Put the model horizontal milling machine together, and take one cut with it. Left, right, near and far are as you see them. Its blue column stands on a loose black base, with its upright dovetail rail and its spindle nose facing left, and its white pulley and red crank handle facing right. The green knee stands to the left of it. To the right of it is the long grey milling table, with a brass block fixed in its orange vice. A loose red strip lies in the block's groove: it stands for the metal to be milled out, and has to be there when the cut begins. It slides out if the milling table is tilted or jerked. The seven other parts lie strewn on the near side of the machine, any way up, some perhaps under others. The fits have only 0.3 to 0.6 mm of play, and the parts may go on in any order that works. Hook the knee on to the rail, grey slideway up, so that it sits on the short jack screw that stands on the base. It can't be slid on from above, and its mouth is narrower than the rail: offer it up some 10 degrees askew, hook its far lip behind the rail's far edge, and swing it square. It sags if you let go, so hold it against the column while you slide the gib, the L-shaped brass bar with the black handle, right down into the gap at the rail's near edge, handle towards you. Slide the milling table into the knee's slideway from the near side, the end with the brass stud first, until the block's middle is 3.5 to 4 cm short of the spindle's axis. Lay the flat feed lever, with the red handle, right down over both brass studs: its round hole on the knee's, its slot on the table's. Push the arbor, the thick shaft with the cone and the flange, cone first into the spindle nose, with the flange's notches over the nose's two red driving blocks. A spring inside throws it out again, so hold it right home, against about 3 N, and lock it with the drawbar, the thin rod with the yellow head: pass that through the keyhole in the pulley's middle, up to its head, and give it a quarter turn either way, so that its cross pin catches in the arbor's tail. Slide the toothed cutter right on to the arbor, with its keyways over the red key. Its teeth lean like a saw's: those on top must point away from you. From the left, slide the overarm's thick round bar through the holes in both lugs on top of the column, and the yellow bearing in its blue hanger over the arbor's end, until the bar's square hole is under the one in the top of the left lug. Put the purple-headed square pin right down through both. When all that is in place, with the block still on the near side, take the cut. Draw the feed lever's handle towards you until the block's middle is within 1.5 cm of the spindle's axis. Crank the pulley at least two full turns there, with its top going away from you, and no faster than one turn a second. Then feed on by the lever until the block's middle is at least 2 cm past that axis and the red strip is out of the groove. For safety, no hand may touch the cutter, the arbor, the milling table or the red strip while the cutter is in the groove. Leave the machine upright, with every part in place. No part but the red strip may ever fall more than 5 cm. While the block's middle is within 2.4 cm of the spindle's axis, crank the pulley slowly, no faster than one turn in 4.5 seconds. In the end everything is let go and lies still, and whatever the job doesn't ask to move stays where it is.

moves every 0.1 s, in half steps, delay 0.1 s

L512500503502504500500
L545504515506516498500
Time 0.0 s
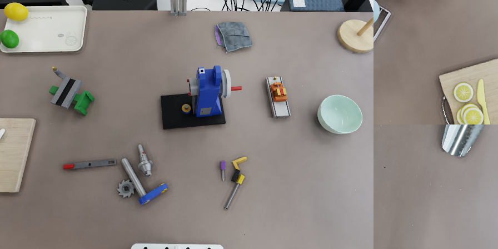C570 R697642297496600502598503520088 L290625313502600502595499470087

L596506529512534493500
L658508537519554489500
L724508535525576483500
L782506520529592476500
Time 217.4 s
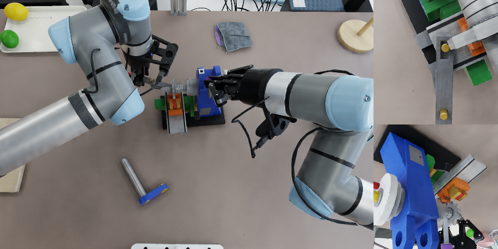C570 R514621323438563547431484429013 L470660346494600504467502405035

R502472506510496505490
R502486502
R502494502
hold
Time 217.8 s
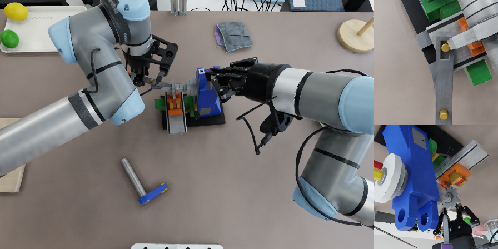C570 R514616324435558549433487427013 L470660346494600504467502405035

hold
hold
hold
R496502504502500502490
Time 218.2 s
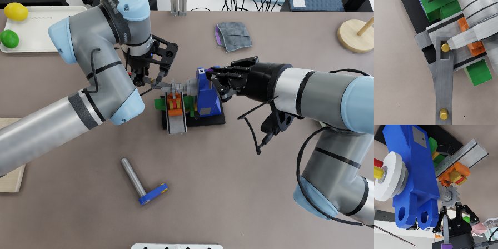C570 R515616324435557549433487427013 L470660346494600504467502405035

R487498517510494505490
R478492533523486513490
R471484548533478520490
R471476554541474524490
R477474551543474524490
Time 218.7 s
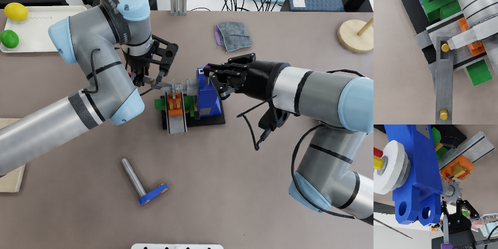C570 R513615327430551550437490423013 L470660346494600504467502405035

R484478541537478520490
R491484527527484515490
R495490516517490509490
R496492508508496506490
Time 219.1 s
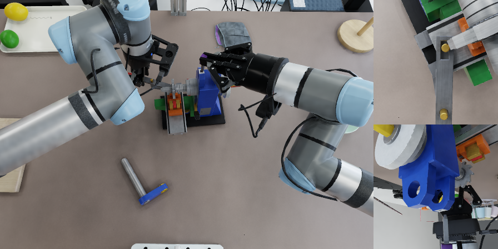C570 R511613332421537550446497416013 L470660346494600504467502405035

R496496504
R498496502
R498496502
hold
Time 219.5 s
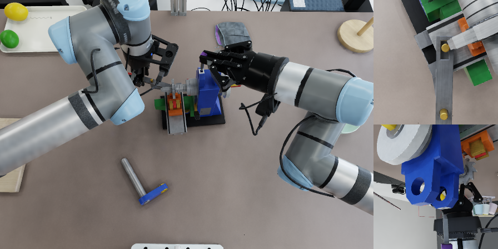C570 R511612333420534550447499415013 L470660346494600504467502405035

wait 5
L502490496500496500500
L505464486500486498500
L510428467502470494500
L513386447501454490500
L508354429501440488500
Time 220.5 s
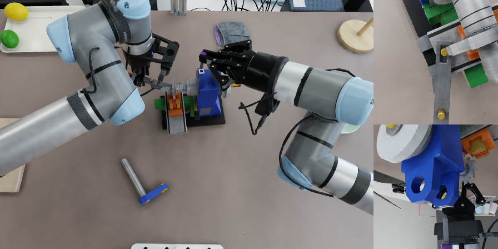C570 R510612333420534550446499416013 L471657344494600504472502404035

L503334414501432486500
L497332406501432486500
L491348410501436488500
L488380427501450490500
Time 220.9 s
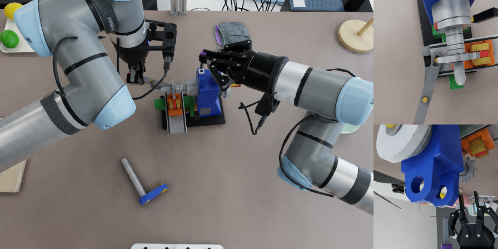C570 R510612333420534550447499416013 L472639335499600504498504400035

L489420451500466494500
L490452470500480496500
L493474484500490498500
L496488492
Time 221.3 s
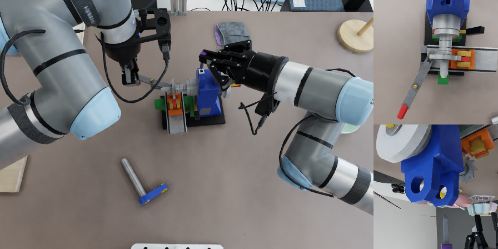C570 R510612333420534550447499415013 L471627327502600504515504401035

L496494498
L496496500
hold
hold
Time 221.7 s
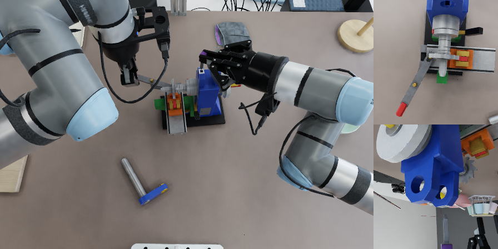C570 R510612333420534550447499415013 L471626327502600504516504401035

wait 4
L502504498
L502508496500496500500
L504514492500492500500
L503522486500486500500
L507532478502482502500
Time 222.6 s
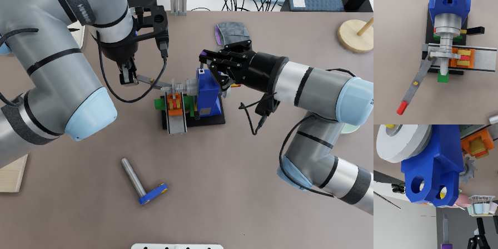C570 R510612333420534550447499415013 L470626327502600504518504402035

L506540470502476502500
L508546463504470500500
L510554455504466500500
L509560449504460500500
